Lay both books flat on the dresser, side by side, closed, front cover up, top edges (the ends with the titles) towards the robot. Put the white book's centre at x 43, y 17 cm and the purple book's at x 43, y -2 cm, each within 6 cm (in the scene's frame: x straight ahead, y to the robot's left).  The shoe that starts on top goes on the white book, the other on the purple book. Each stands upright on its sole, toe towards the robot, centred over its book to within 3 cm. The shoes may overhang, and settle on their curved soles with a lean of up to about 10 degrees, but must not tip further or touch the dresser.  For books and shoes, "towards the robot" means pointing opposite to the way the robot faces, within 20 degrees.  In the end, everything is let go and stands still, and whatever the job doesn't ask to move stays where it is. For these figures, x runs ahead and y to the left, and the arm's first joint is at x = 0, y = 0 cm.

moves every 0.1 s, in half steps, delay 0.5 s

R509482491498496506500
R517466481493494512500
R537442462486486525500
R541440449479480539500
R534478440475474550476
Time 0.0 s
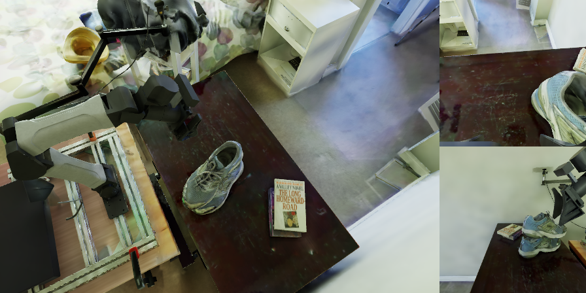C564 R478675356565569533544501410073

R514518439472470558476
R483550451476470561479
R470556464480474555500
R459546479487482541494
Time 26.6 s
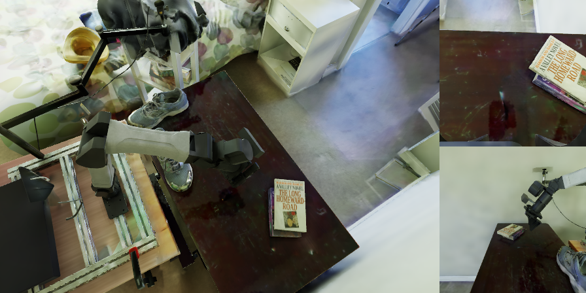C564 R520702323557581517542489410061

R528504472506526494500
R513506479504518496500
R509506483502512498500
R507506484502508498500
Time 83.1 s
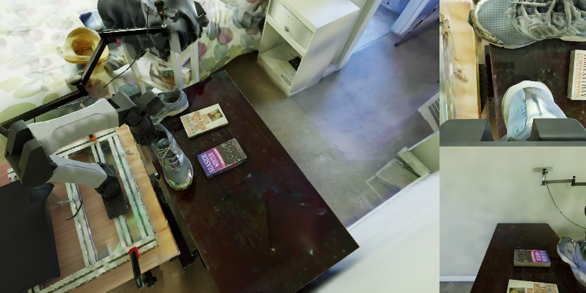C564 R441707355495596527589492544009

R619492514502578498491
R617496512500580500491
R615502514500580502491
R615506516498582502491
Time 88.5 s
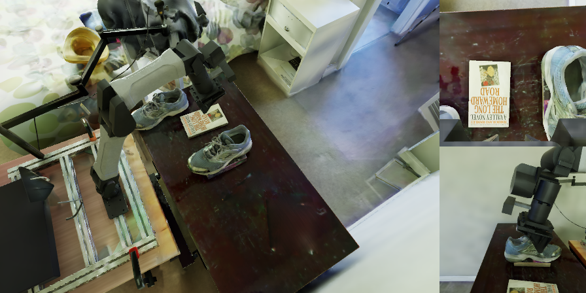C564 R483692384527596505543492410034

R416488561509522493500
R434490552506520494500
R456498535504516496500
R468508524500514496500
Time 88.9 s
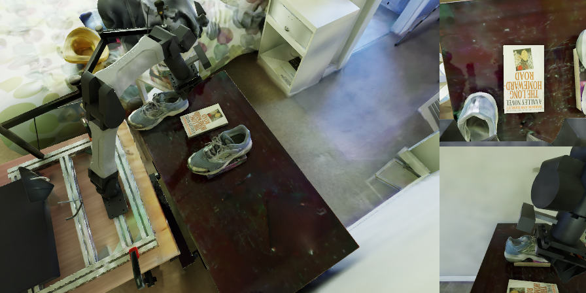C564 R463693401529596505539493408039

R484510507496510498500
R494506502496508498500
R498502500498504496500
hold
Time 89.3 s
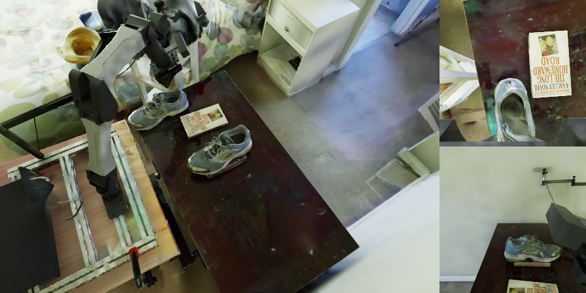C564 R448691413532594509533498406039

hold
R496502500
R496502500
R496502500
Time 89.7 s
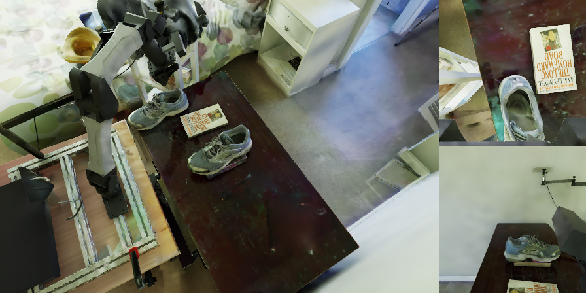C564 R446692414532594507529497404039

hold
hold
hold
R502496502
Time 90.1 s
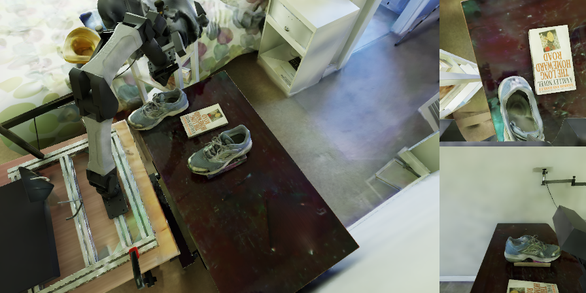C564 R446692414533594506528497404039

R500494502
R500494502
R500494500
R500494500
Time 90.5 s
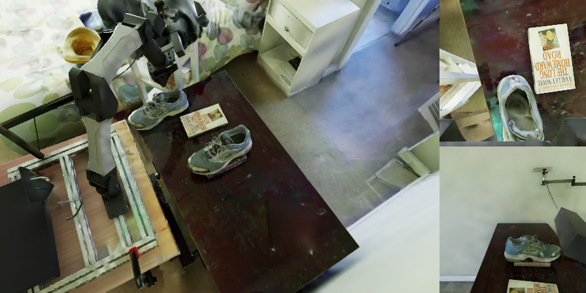C564 R446693414534594505528495404039

R503512508
R509530517500496500500
R514558527500492500500
R518580535498490500500
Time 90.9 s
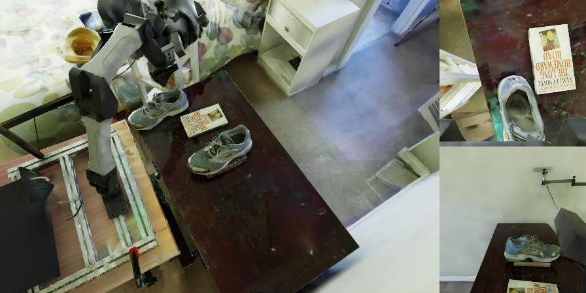C564 R446693414534594505528495404039

R516598529496490502500
R512608525496492502500
R509608515496496502500
R507600514
R507580516
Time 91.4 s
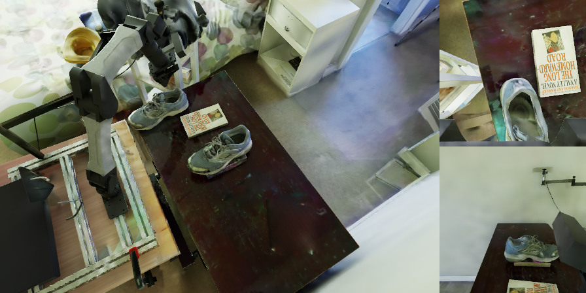C564 R447695416535594508529497404039

R507566516
R507548513
R505536508
R504530504
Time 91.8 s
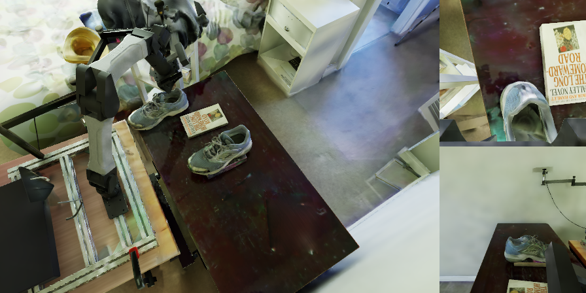C564 R448708417534594507531495405039

R502530500494498504500
R502532496494498504500
R500530496492498503500
R498528496494496504460
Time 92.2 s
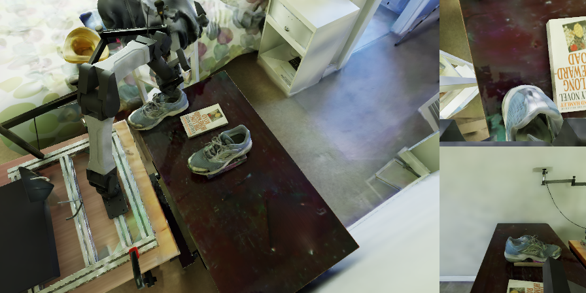C564 R448714419535593509531497405039

R498518496496496504460
R500506498498498502474
R498500502500498502488
R498500502500500502488
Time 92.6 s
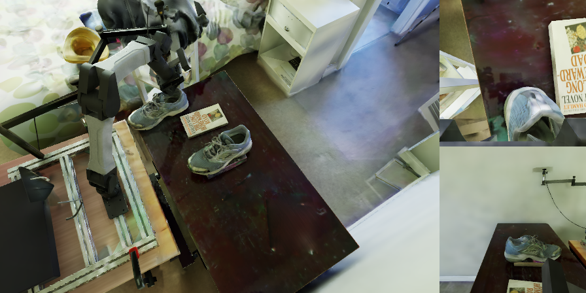C564 R449715420535593509531498405039

R498500500500500502488
R494482500
R490462497
R486440495
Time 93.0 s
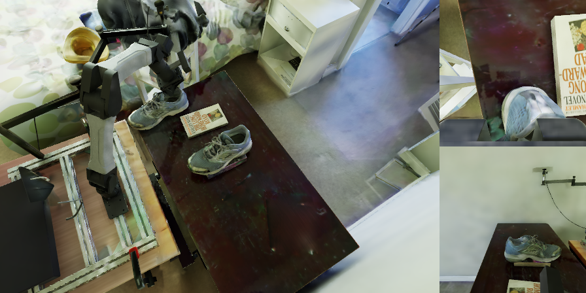C564 R448718419534594507532495406012

R485420491
R489420491
R487428491
R489444489
R491452489
